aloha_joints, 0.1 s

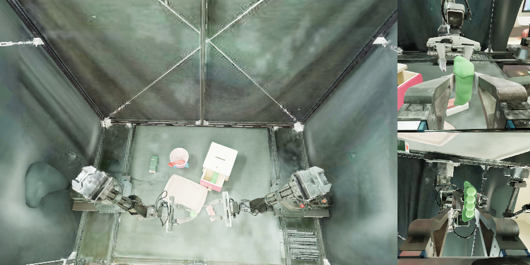R joints 18 8 56 16 -59 -13, -91 -30 157, -9 99 -11, -99 -10 -10, 35. L joints -29 10 55 -31 -68 13, -110 38 174, 0 -100 -2, -100 0 0, 25. Camera -221 -1 1237, 44 1 -90, 3 -100 0
[-0.498, 0.175, 0.954, -0.548, -1.184, 0.224, 0.50, 0.311, 0.144, 0.971, 0.278, -1.022, -0.227, 0.69]

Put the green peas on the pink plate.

[-0.498, 0.175, 0.954, -0.548, -1.184, 0.224, 0.25, 0.339, 0.216, 0.964, 0.290, -1.144, -0.166, 0.69]
